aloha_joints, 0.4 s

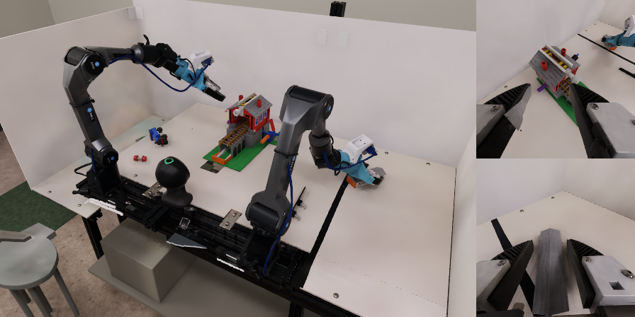R joints -10 112 -45 45 -38 -22, 437 -459 174, 68 -55 -50, -63 -78 0, 62. L joints -12 87 -68 -45 39 62, 402 105 347, 55 -55 -63, -71 -71 0, 69. Camera -543 -509 840, 71 40 -57, 49 -87 0
[-0.205, 1.526, -1.187, -0.784, 0.679, 1.080, 0.73, -0.171, 1.948, -0.782, 0.794, -0.669, -0.377, 0.67]

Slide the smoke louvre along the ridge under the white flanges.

[-0.205, 1.526, -1.187, -0.784, 0.679, 1.080, 0.75, -0.177, 1.946, -0.779, 0.773, -0.664, -0.366, 0.22]
